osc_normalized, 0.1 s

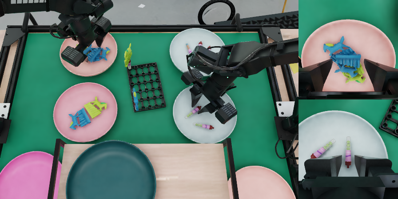R 56 -168 26, -23 30 -92, 80 60 0, 24. L 259 174 36, 1 -1 -100, -84 55 -2, 67. Camera -220 -14 749, 39 -1 -92, -1 -100 0

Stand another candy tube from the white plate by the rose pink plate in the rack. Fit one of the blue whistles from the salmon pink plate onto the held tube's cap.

[-0.006, 0.004, -0.012, 0.000, 0.000, 0.000, 0.39, 0.000, -0.002, -0.012, 0.000, 0.000, 0.000, -0.71]
